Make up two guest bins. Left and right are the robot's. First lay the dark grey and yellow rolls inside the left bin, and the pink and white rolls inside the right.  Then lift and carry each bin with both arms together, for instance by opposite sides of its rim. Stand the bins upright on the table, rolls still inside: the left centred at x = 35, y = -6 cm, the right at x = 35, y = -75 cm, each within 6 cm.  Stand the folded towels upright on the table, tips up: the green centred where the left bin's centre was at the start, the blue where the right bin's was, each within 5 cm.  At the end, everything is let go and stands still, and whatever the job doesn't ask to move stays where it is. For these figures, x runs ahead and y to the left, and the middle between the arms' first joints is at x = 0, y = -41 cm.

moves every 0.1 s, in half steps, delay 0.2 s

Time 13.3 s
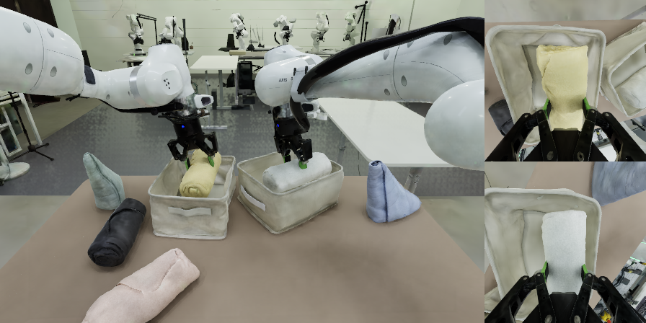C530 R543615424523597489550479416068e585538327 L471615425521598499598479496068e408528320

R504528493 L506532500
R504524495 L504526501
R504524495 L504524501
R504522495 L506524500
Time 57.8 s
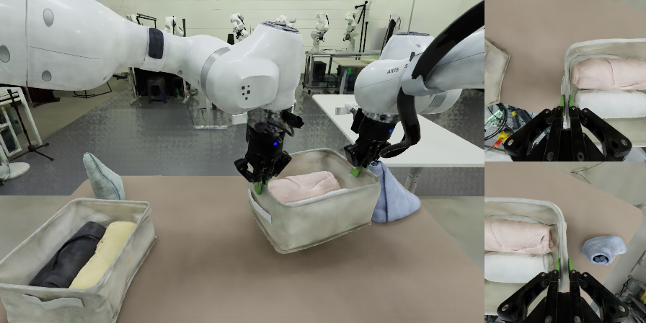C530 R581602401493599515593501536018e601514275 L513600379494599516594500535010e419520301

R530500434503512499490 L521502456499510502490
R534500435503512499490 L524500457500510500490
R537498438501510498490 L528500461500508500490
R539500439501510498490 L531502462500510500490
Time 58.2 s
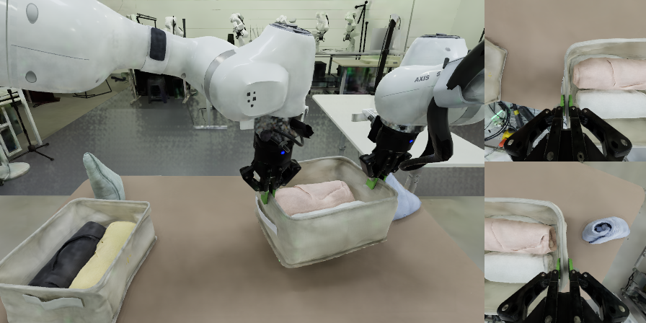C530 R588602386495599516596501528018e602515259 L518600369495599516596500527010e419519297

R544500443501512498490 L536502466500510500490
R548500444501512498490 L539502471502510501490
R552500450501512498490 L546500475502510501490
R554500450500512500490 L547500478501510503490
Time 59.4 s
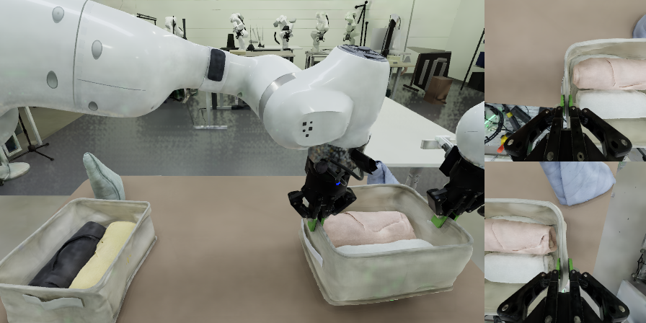C530 R614610361497599516599501510019e602523234 L542608357498599516600500510010e431527305

R523516493503504499490 L521518500501502503490
R521518492 L521520500
R516516495 L515518501
R509510499 L508514501502502501490
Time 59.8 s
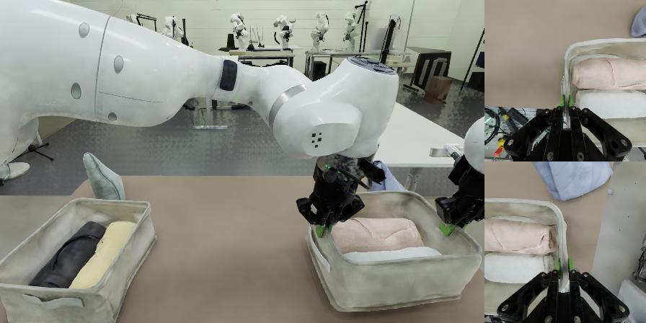C530 R618614359497599517600501508019e601523234 L546612357499599516600500508010e433530307

R511514497 L508514501
R511516497 L508518501
R509514499 L506516500
R508512501 L506514502
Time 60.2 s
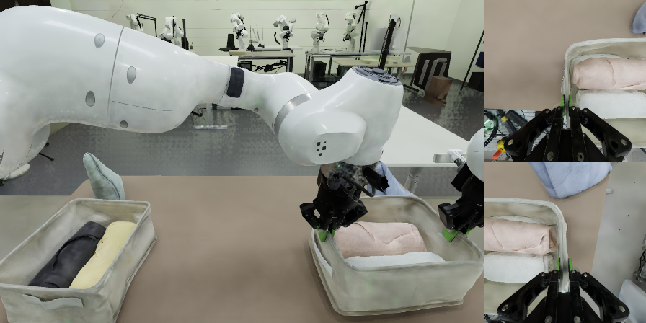C530 R619617358497598517600501508019e601523234 L547614356498599517600500507010e435531308

R508512501501502498526 L506514502500500500526
R506512502501502498526 L504514501500500500526
R506508502501502498526 L504510501500500500525
R500506500499500497517 L506508496500500500516
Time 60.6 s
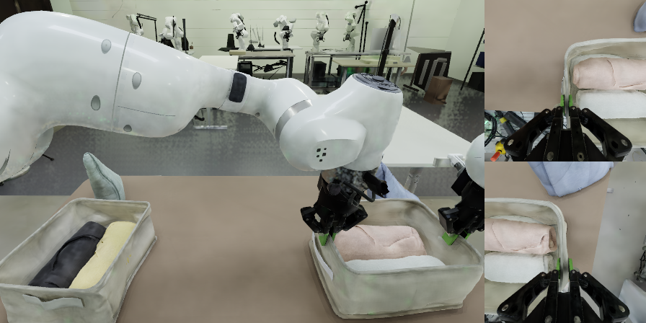C530 R620618358498598517600501508027e601523234 L547616357498599517600500507019e436532308

R499504502499500497508 L508506496500500500507
L508506496
L508506496
L508504496
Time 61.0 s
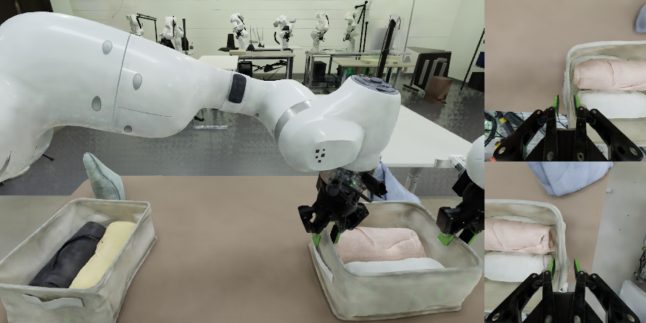C530 R620619359498599517600501508045e601523235 L547617357498599517600500508036e436532309

L504502499
hold
hold
hold
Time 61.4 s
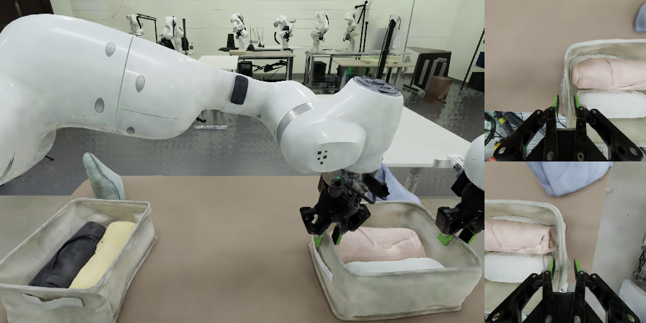C530 R620619359498599517600500508045e601522235 L548617357498599517600500508036e436532309

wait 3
R500488500 L500476500
R500476500 L500448500
R499468497 L481432506
R499468496 L463438511498498499500
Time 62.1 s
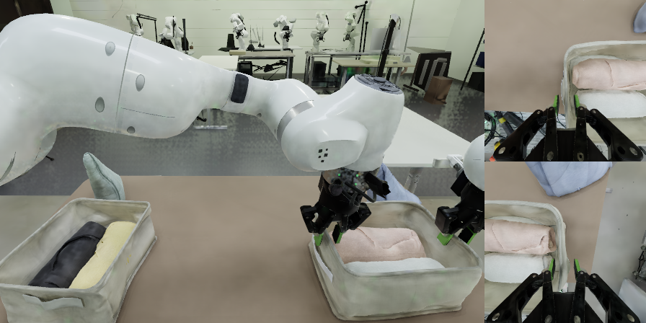C530 R620618359499599517600500508045e601523235 L548613357498598517600500508036e435531308

R499482497 L469468511
R499476504500502500500 L460488514497498497500
R497470510499504502500 L448498517495498496500
R498458514497506501500 L429494530495496496500
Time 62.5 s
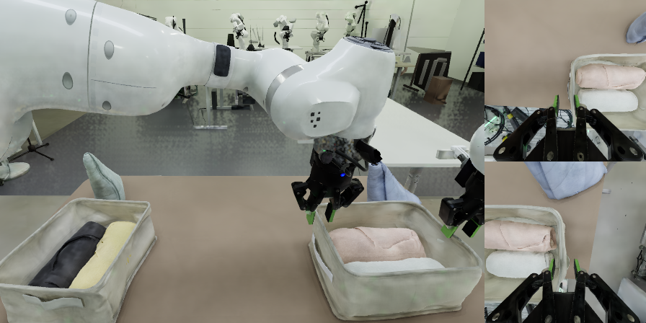C530 R620613359499598517600500507045e601523234 L542604360498599516600500509036e431527305

R497460516496506501500 L429490530495496496500
R495474522496510501500 L438498522495496496500
R494486523493514502500 L437498526496496494500
R498494527493516502500 L434496527497496497500
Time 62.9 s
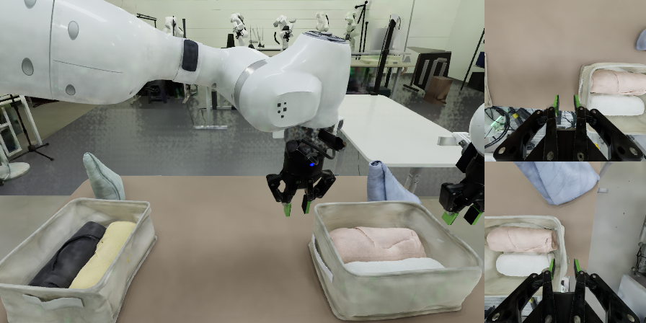C530 R619605363500599516600500501045e601522237 L528603366500599513599498513036e423522302

R499494529494516500500 L435496525497496497500
R497492528494516500540 L435496525495496496500
R498494527493516502540 L434496529496496494500
R496492530493516502537 L434494527497496497500
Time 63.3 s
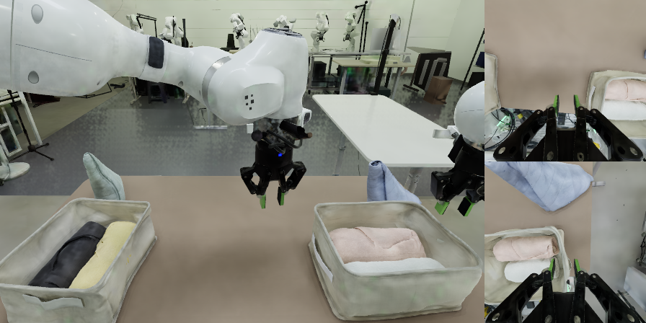C530 R619605368502599511599500490047e600518245 L515602373502599511599497516036e418519297

R498492531493516502528 L438494524497498497500
R495492530493516502518 L438494524495498496500
R496490530493516502509 L434496527495496496500
R496490530494514500500 L434496527497496497540
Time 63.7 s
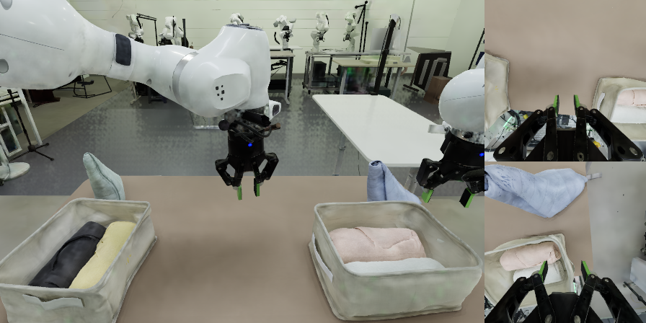C530 R618604375502600507597500478085e600516254 L502600379503600508598495519036e413516293

R496488530494514500500 L435494525497496497540
R496488530494514500500 L435492525496496494540
R499488529493512502500 L434492527496496494536
R496488530495512503500 L437494526495496496527
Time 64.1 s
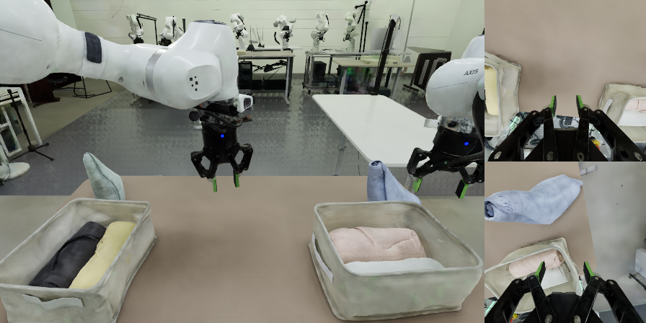C530 R618602381503600502595498467085e601514263 L488599385505600506597494522057e410515290

R496488530495512503500 L437494526497496497518
R497486528496514501500 L439492526497496497509
R497488528494514500500 L436490528497496497500
R497488528493514502500 L437490526495496496500
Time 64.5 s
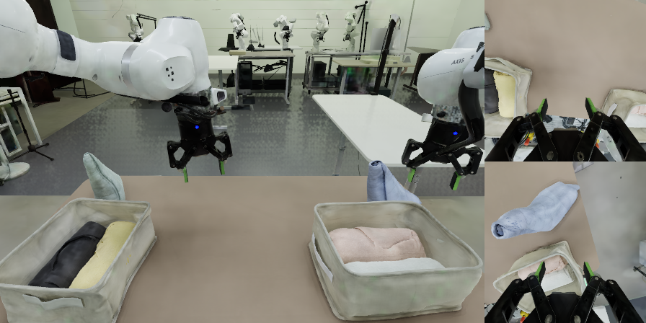C530 R617600388502600499591497458085e601514272 L474597393507600503596492526084e408515289

R497488528493516502500 L437490526495496496500
R496488530493516502500 L436490528495496496500
R497488528494516500500 L438490528497496497500
R496488530493516502500 L440492529497496497500
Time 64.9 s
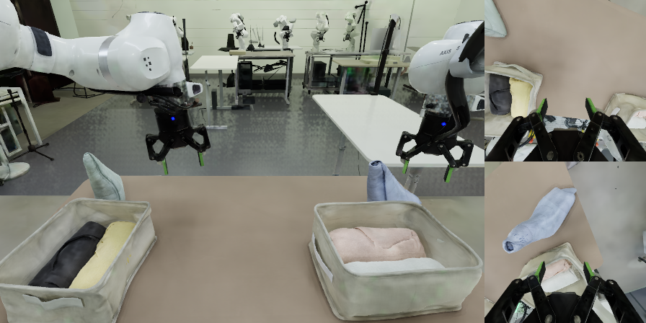C530 R617598393501600495586496449085e602514280 L462596398509600501595491529084e406514290

R496488530493516502500 L438492528495496496500
R496488532493514502500 L440492529496496494500
R496490532493514502500 L438490530496496494500
R496490530493516502500 L440492529495496496500
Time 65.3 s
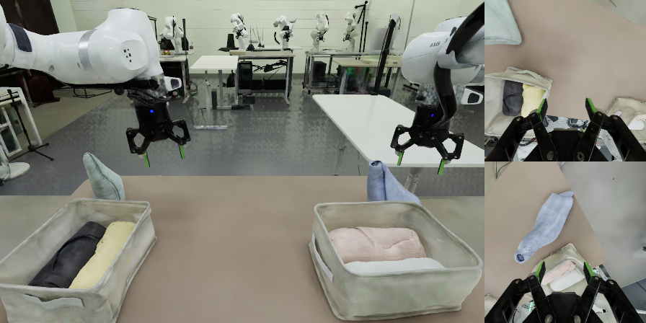C530 R616597400500600490579494440085e603516289 L449594404511599499594490532084e404515293

R496490530493516502500 L440490529495496496500
R496490530494514500500 L439490531497496497500
R495492530496512501500 L438490528497496497500
R495492528496512501500 L440490529495496496500
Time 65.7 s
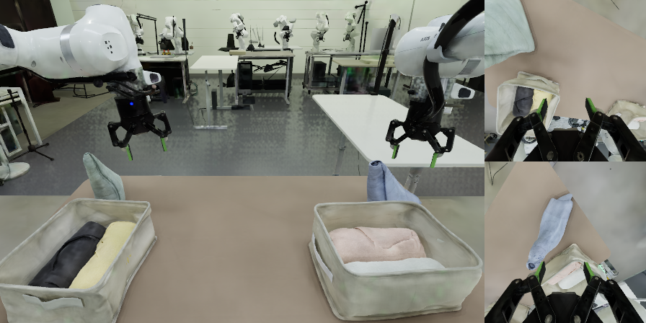C530 R615596407499599486571491430085e605518298 L434592411513599496593489536084e401516298

R498492525495512503500 L439490531496496494500
R497492522495510503500 L437490532496496494500
R497494522495510503500 L438490528497496497500
R496494520496508501500 L442492529497496497500
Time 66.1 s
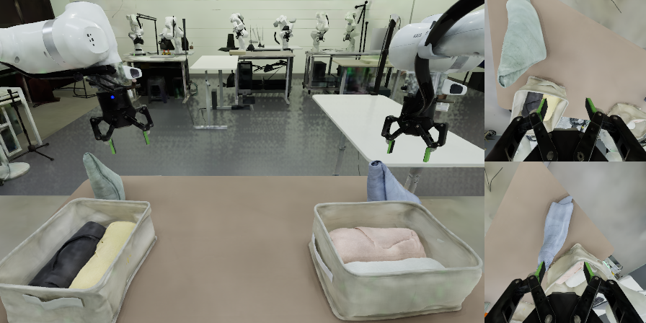C530 R615595412497599483566489426085e606521305 L422590417515599494591488539084e399518303

R496492518496508501500 L439494531497496497500
R499494516497508501500 L438496530495498496500
R499494515497506501500 L438494530495498496500
R499494515497506501500 L439496531497496495500
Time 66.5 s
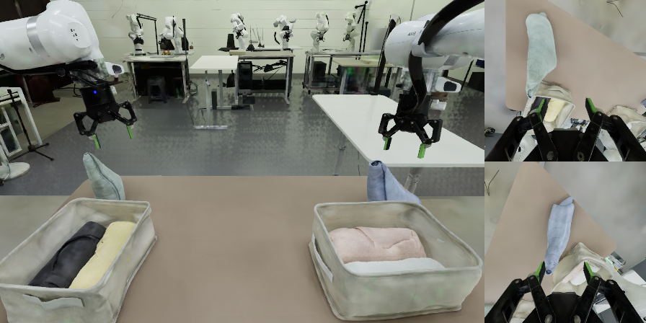C530 R614595415496598481561487422085e606524310 L409589423517598492590488542084e395521310

R498494514497506501500 L438496530497496495500
R498494512 L441498525497496495500
R499496508497504501500 L450500524495496496500
R499496504 L472500514
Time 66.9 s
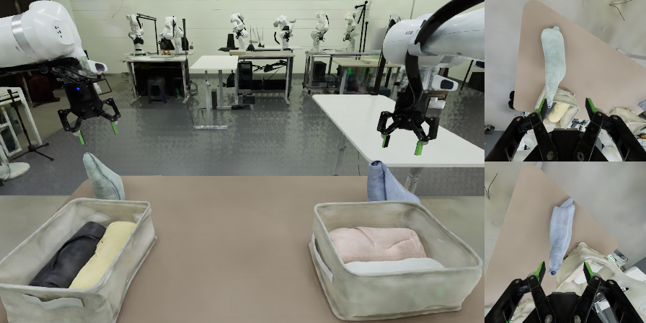C530 R614594418495598480558486420085e607526314 L396589429519598490588487545084e392525317

R498496506497502501500 L477500513
R498496506499502502500 L475500511499498497500
R499496504 L476500509
R499496504499502502500 L480502508
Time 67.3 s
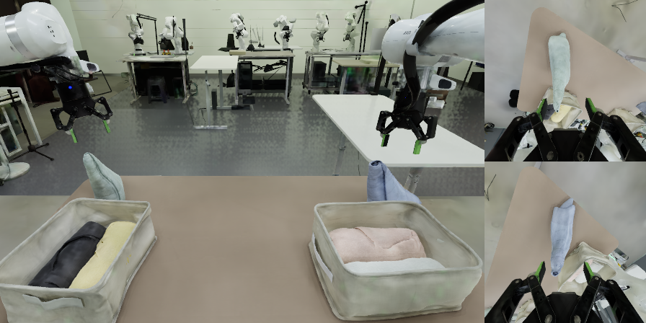C530 R614594420495598479556485419085e607527316 L390590432520597489587488547084e389529322

R499496504497504501500 L487498508
R498496506 L485500508
R499496504 L485502508499498497500
R499494504499502502500 L488502505
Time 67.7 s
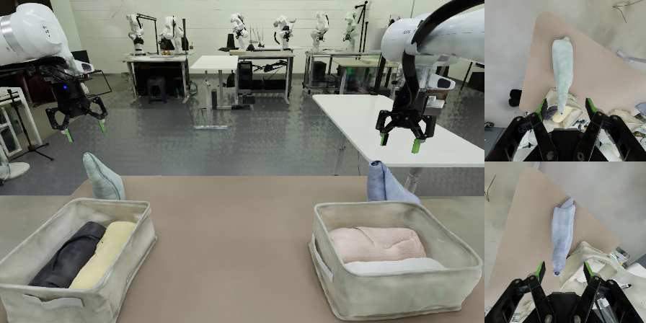C530 R614594421495597478555485418085e607528318 L386590433521597488587487547084e388531325

R499494502 L488498505
R499496504 L490498505
R499498504499502502500 L490500505
R499496502 L492502504
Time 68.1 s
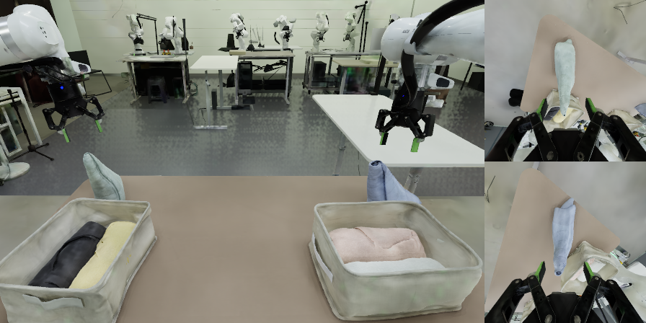C530 R614594422494597478554485417085e607529319 L383590434521597488587487548084e386533326

L496500501
hold
hold
hold
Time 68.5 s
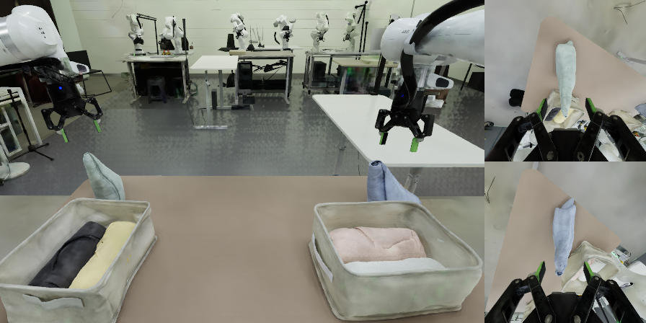C530 R613594422494597478553485417085e607529320 L382591435521597488587487548084e386533327

hold
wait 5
R499522497 L505522497
R497544495500502500500 L510542495
R497566491 L516562497
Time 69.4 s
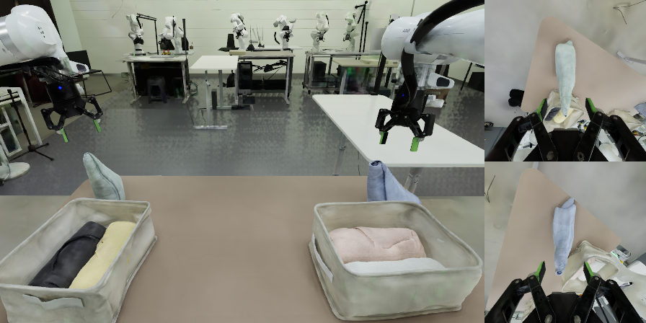C530 R613594422493597478553485417085e607529319 L383591434522597488587487548084e386533327

R497566489501504498500 L518564495
R496562486 L516564495
R495562488500504500500 L515564492
R495558488 L513558494
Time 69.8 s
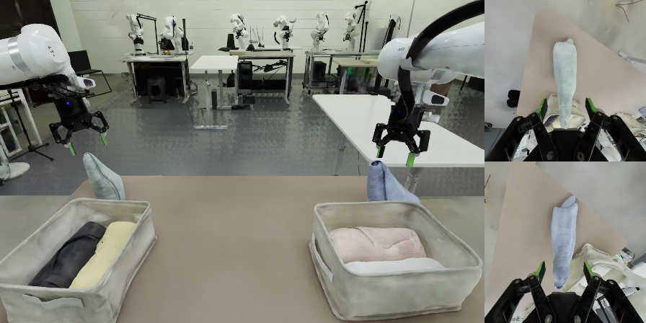C530 R613608420493597477552484416085e607528318 L386604433522597488587487548084e387531325

R495552488502504501500 L513552494
R495540490 L511540497
R495534490 L509534497
R496528492 L507528498
